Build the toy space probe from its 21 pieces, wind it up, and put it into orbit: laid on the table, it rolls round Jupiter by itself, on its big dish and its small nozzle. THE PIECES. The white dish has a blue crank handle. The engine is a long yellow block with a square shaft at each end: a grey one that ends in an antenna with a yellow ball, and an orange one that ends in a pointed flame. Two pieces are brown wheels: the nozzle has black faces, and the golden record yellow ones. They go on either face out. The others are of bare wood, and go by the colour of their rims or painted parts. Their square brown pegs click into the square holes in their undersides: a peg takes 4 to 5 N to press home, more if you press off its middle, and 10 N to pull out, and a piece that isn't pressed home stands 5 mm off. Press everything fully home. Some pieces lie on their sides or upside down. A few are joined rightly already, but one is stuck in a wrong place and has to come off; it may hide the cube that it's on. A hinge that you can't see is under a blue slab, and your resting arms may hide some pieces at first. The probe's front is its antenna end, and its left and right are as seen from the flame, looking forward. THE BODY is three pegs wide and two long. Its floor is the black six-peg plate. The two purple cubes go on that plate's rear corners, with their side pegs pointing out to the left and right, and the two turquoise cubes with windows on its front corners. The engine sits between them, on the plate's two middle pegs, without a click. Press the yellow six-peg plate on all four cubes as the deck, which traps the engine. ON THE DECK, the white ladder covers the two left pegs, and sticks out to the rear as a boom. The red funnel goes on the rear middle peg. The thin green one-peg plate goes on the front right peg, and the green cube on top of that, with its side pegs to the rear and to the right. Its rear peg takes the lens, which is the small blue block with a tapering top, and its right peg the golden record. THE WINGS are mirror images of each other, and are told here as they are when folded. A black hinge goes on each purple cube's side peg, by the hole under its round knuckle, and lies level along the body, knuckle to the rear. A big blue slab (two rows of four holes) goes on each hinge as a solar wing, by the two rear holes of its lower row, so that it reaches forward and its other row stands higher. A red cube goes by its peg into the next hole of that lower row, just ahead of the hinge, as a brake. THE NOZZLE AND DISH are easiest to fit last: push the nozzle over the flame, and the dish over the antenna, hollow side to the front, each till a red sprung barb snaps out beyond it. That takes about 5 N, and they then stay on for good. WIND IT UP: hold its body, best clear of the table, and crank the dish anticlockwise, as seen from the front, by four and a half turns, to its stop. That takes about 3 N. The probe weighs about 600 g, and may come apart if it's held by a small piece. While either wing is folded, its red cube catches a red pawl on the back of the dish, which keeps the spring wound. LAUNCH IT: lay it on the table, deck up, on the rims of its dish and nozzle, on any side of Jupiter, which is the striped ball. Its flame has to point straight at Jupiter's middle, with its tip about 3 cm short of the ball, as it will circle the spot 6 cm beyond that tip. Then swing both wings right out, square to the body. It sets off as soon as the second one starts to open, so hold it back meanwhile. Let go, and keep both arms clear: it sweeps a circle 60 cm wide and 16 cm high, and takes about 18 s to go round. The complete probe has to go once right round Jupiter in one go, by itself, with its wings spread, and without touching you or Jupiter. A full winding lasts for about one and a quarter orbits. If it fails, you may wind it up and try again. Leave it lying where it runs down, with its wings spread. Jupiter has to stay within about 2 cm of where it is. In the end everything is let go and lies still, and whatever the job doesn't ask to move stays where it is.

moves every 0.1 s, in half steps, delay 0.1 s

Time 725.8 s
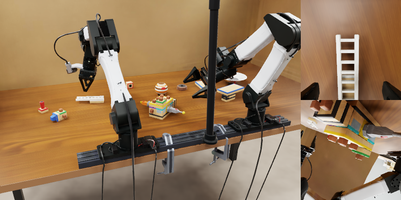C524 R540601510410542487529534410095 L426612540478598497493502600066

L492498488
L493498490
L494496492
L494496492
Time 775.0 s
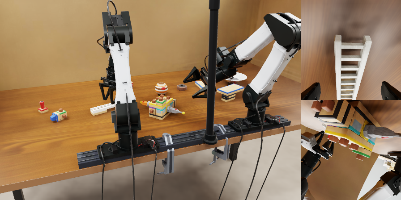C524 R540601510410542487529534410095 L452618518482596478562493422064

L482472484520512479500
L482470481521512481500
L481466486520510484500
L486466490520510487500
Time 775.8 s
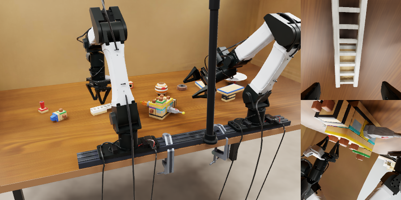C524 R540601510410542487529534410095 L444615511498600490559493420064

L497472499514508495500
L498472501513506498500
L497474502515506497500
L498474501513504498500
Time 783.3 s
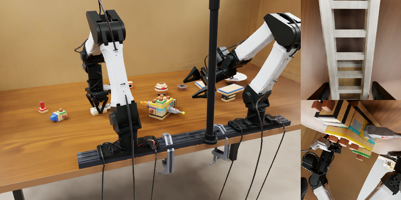C524 R540601510410542487529534410095 L443626511500600499556499417044

R509496523519508489500 L498498501500500500469
R515488540533512485500 L498498501500500500469
R522482553543514481500 L498498501500500500469
R527480561548518477500
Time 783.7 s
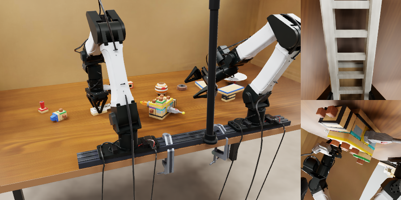C524 R542601511413548492528537411095 L443627511500600499556499417031

R531480564549518476500
R531482556545516477500 L498494501
R530482552540514477500 L498490504
R524484539531512481500 L499478506
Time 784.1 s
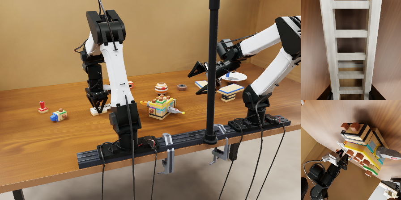C524 R546599518418557509527551418095 L443627511500600499556499417031

R518486534524510486500 L500466507503498501490
R512488525516506492500 L504448519507492503490
R509490520513504494500 L507434532511484505490
R506488515511502498500 L516424542514474507490
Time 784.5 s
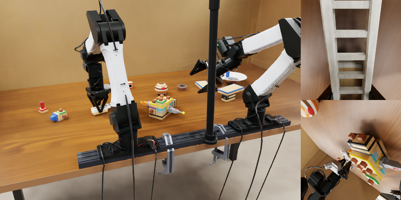C524 R548598521422560516527556422095 L445625510502600495557495418031

R505488514508502497500 L523420548517466508490
R505488514508502497500 L534422550519456506490
R503488515509502499500 L540428548521450505490
R503488515509502499500 L546434543519444504490
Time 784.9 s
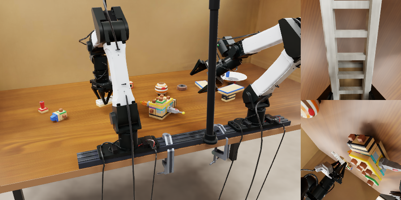C524 R548598521422561516528556422095 L450617515500600499569499427031

R503488515509502499500 L550438538518442502490
R502488513509502499500 L551440536517440500490
R502488513508502497500 L551440533516440499490
R502488513508504497500 L552442530515440497490
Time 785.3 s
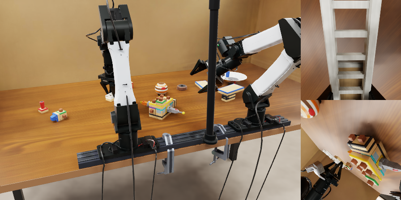C524 R548598521422561516528556422095 L460613520499600502584502446031

R502488513509502499500 L554442529517440496490
R502488513507502500500 L556444525517440496490
R501488512507502500500 L557442524517438496490
R501488512507502500500 L560444520515438494490
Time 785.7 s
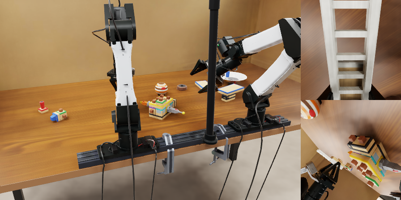C524 R548598521423561517528556422095 L469610522499600503596502471031

R501488512507502500500 L558444518515438494490
R501488512507502500500 L558446514514440493490
R501488512507502500500 L559446513514440493490
R501488512507502500500 L560446510516440492490
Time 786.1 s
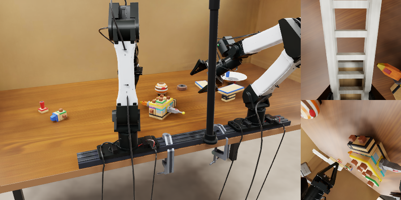C524 R548598521423561517528556422095 L478607523499600505600501494031

R502490511506502498500 L562448509515440490490
R503494508 L559448506513438491490
R501498504 L560452503512438489490
L560452500512440489490
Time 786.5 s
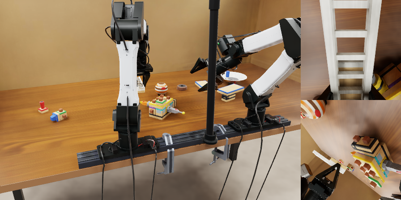C524 R548597522423561519527558423095 L490605522500600506597499524031

L560452496511440488490
L559454494511440488490
L559456491509440489490
L559460487507440488490
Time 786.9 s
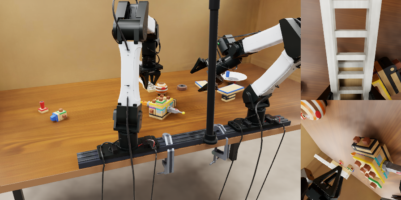C524 R549597523423561520527559424095 L500603520501600507587496549031

L558464485507440488490
L539464493508454490490
L533468492506458491490
L529474490505462494490
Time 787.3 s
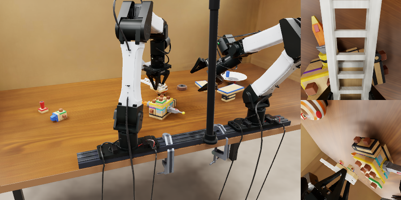C524 R549597523423561520527559424095 L509603517502600506573495568031

L531476489505466494490
L525482490504472495490
L516488492502476496490
L513490491501480497490
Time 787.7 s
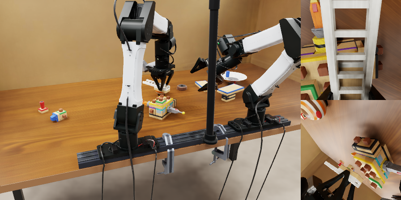C524 R548597523423561520527559424095 L514603515502600505562494578031

L512494492501484497490
L509498492499488498490
L507504493497490499490
L504506492497492499490
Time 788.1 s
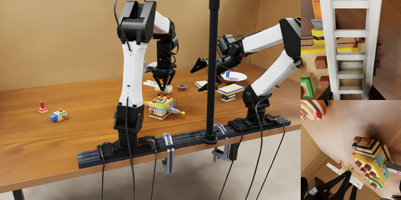C524 R548597523423561520527559424095 L515603514503600505556494583031

L503508493
L501508494
L500508493
L500508493
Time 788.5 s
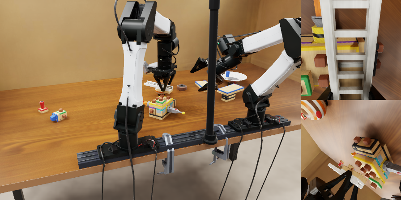C524 R548597523423561520527559424095 L516603514502600505554495584031

L500506493
L500506493
L499502496
hold
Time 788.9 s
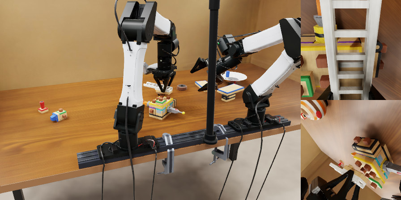C524 R548597523423561520527559424095 L516604513502600504553496584031

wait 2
L502502499497500499490
L503506498
L503512498494500499490
L505514497493502497490
L505510497
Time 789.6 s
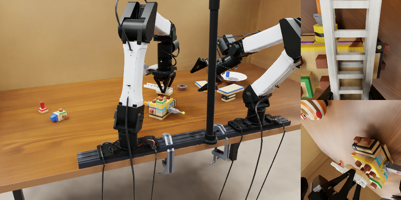C524 R548597523423561520527559424095 L516605513502600502553497584031

L503508498
L502506499
L502506499
L502504499
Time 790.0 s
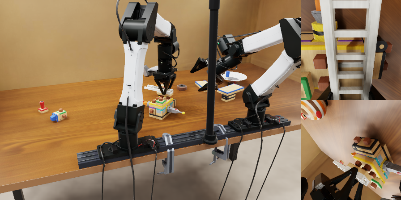C524 R548597523423561520527559424095 L517606513503600500553498584031

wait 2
L501504502
L501504502
L501504502
L501502504
L501504504
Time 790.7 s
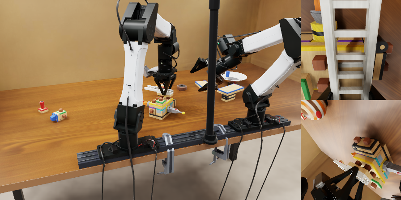C524 R548597523423561520527559424095 L517607513503600500553499584031

L501506504
L501506504497502499490
L501506502
L500508500
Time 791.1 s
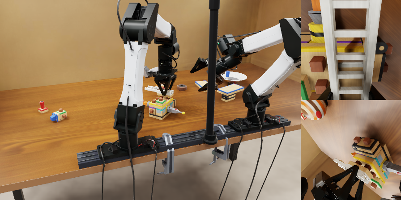C524 R548597523423561520527559424095 L517608513503600500554499584031

L498510501
L497512499495502503490
L497514499
L497514499
L500514500
L499514498
L499514498
L499514498
L499514498
L499514498
L499514498
L499512498
L499514498
L500514500
L499514498
L499514498
L496510498498500504490
L494508495497500507490
L494508492497500507490
L496508491496500505490
L492510491496500505490
L489510491496500505490
L491512487495500506490
L492514484492500506490
L490516485492500506490
L488518486493500507490
